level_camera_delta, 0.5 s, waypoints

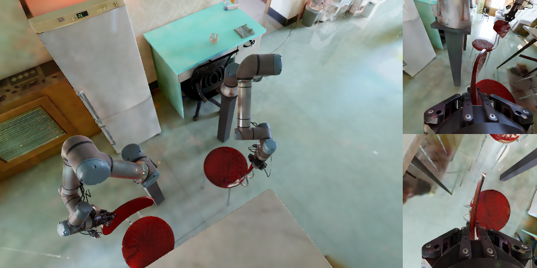R 354 1498 651, -10 99 5, -82 -11 57, 18. L -530 1507 327, 50 78 39, 74 -14 -66, 17. Camera 1455, 0 86 51, 100 0 0

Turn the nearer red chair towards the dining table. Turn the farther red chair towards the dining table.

R514503450501518500483 L484501497500494500540
